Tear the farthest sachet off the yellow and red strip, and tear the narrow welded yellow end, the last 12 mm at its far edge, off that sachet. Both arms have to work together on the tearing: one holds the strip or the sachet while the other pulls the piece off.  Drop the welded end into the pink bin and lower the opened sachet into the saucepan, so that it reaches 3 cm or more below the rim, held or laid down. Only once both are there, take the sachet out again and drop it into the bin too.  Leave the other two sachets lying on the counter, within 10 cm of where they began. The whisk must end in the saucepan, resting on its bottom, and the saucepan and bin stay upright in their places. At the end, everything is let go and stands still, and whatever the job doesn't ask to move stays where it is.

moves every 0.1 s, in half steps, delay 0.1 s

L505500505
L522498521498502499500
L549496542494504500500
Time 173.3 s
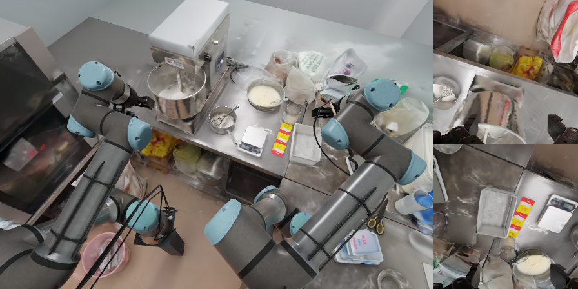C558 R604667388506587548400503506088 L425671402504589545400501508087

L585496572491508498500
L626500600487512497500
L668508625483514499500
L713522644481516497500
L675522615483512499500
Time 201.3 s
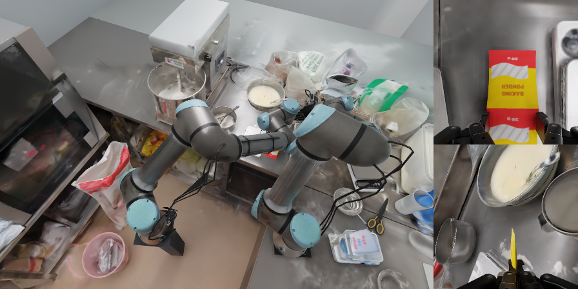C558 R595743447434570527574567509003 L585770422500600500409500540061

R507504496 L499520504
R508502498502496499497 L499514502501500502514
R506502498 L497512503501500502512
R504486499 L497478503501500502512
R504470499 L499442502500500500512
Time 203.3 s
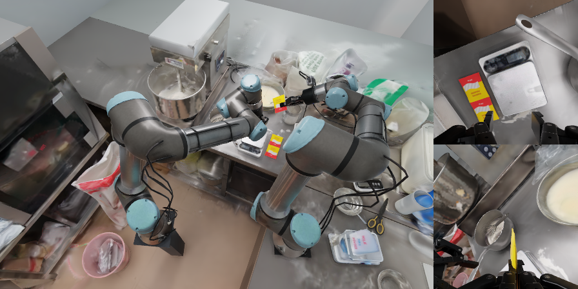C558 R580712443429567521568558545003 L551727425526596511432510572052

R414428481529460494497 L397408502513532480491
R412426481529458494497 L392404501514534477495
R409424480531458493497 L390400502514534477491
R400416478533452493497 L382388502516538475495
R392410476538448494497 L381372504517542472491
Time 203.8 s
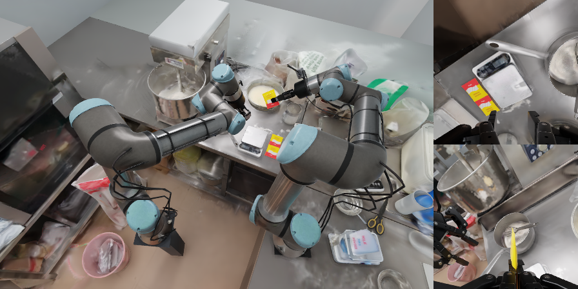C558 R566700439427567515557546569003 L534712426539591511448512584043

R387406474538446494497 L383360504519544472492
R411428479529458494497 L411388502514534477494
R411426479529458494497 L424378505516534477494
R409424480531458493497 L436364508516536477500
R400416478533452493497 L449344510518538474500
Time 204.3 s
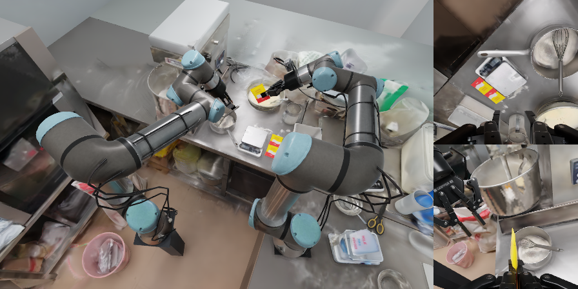C558 R551687436427567509538530587003 L518694427553584509467510594034

R394410476537448492497 L460326511517542472500
R415430480529460494497 L471360508515532479500
R415428478529458494497 L484356509513530480500
R413426479529458494497 L494354510513530480500
R417430479528460494497 L501360510513528480500
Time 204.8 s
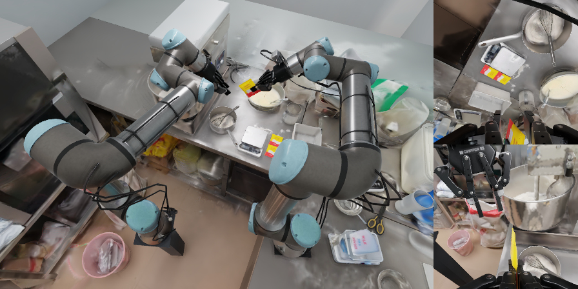C558 R538676433428569504517513598003 L513672429564577505486505599033

R420434481526462495497 L503370512512526482500
R442454487520472497497 L504406507509520487500
R462472492512482497497 L501436504506512492500
R478486496506490498497 L500464500503508495500
R489494499 L499480498
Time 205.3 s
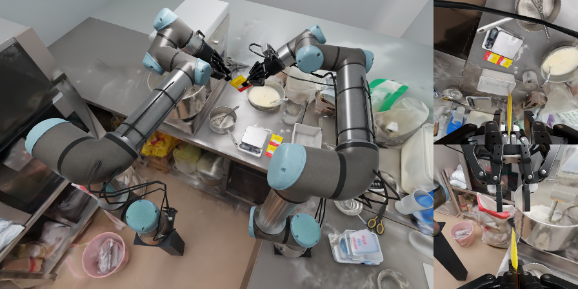C558 R528667431429571500501501600003 L513656431570571501498500600033

R494498500 L499490498
R496500501 L499494498
L499496498
hold
hold
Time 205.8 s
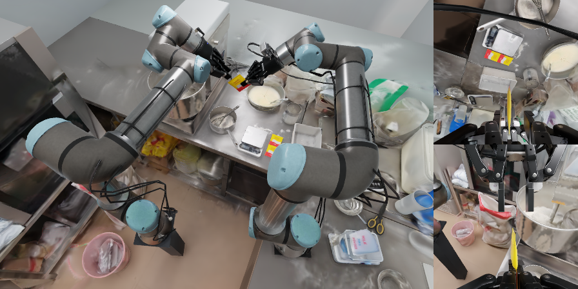C558 R527666430429571499499500600003 L513654431571571500500500600033

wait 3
L506506498
L512512499
L518516497
L522520498
L522524498
L525526499
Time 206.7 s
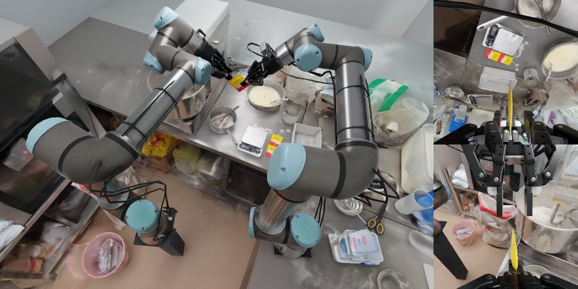C558 R526666431429571499499500600003 L515655430571571500500500600033

L523526500
L523526500
L517520501
L513514501
L508510500500500500467
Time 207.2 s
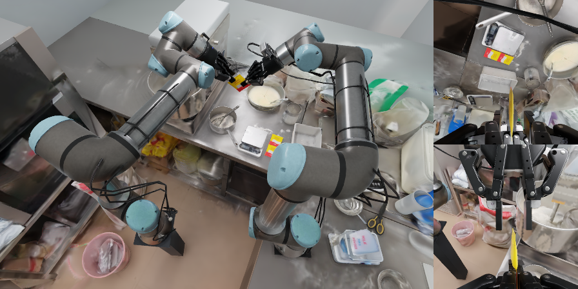C558 R527666431429571499499500600003 L518658430571570500500500600033

L506508500500500500467
L504508501500500500467
L502506501
L502506501498500501483
hold
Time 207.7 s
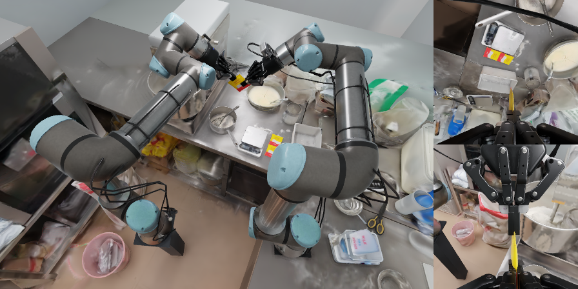C558 R527666431429571499499500600003 L519659430571570500500500600001

L498500501
L494496500
L485486500
L477478498
L454454498
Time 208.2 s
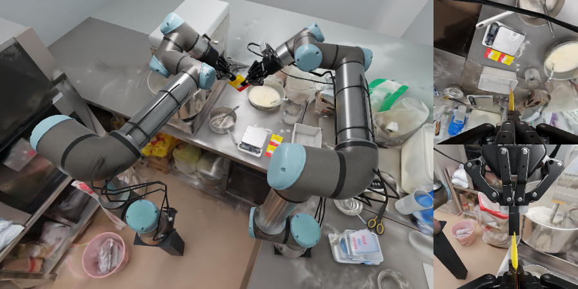C558 R527666431429571499499500600003 L518659430571571500500501600001

L431434497502498501498
L404414485502492501498
L383402477501488502498
L366396467501482504498
L356394461499480504498
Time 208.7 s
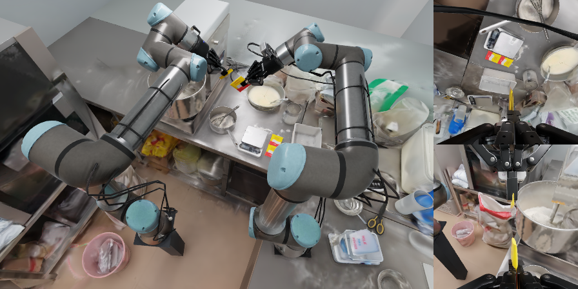C558 R526666431429571499499500600003 L508651429570571502497501600001

L387418467501484504498
L385420466501482504498
L382418463501482504498
L370412459500480506498
L359404456500478506498
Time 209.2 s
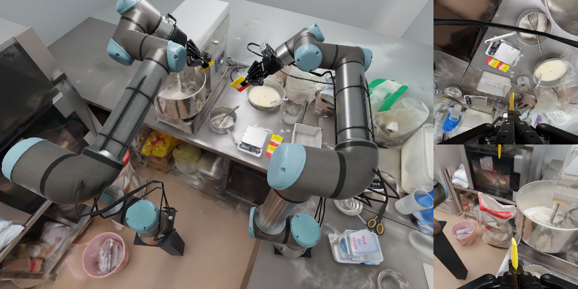C558 R527666431429571499499500600003 L489638424568573508488501599001

L354400454500476506498
L385422461499482504498
L385422461501482504498
L383420460501480504498
L370412458502478506498
